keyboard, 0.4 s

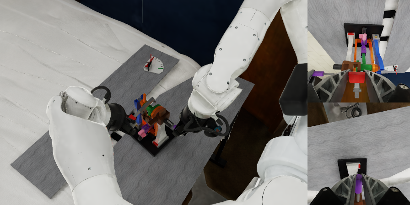R 87 697 450, -23 97 12, -71 -7 -71, 13. L -69 666 471, 43 77 47, -74 1 67, 24. Camera 1038, 0 78 63, 100 0 0

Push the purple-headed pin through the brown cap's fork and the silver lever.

R> a38 r2 s2 k1 q1 j1 x13 L> d2 f4 e1 x24
